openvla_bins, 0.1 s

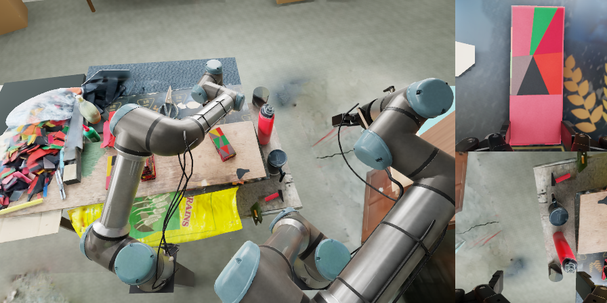R 383 -87 769, -1 5 100, -100 0 -1, 87. L -60 -211 1314, 0 50 87, 98 -15 9, 63. Camera 1046, 0 -50 -86

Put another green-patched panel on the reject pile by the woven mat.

128 128 128 128 128 128 255 128 128 128 128 128 128 86
